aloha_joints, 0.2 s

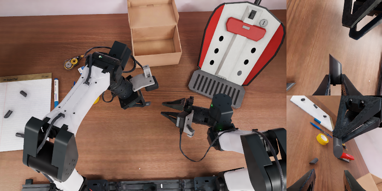R joints 9 91 15 58 -64 -59, 255 -54 138, 27 95 -12, 73 -12 68, 33. L joints -24 103 83 -67 34 45, 272 23 156, -19 -54 -82, -90 -24 37, 12. Camera 18 25 913, 35 -1 -94, -3 -100 0
[-0.426, 1.795, 1.445, -1.172, 0.600, 0.785, 0.13, 0.153, 1.589, 0.264, 1.018, -1.115, -1.027, 0.35]

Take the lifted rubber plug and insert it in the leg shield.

[-0.434, 1.826, 1.425, -1.163, 0.630, 0.765, 0.06, 0.169, 1.592, 0.263, 1.023, -1.101, -1.014, 0.36]
